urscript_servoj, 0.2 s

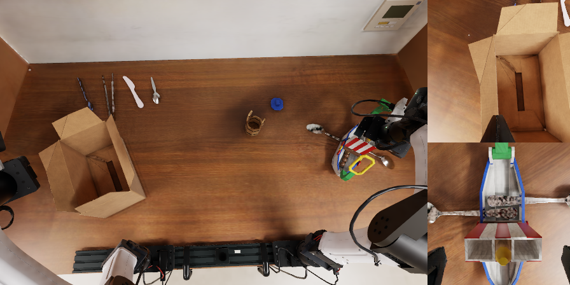R joints -34 96 78 -52 0 0, 318 -463 150, 27 -18 -95, -56 -83 0, 90. L joints 50 67 90 -79 16 23, 200 418 325, 53 22 -82, 39 -92 0, 0. Camera 67 31 793, 36 -2 -93, -3 -100 0
servoj([-0.5923, 1.6767, 1.3545, -0.9096, -0.0005, -0.0008]) # right
rq_move(10) # right
servoj([0.8778, 1.1720, 1.5632, -1.3820, 0.2857, 0.4078]) # left
rq_move(255) # left

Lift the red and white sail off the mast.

servoj([-0.5948, 1.7111, 1.3341, -0.8787, -0.0050, -0.0001]) # right
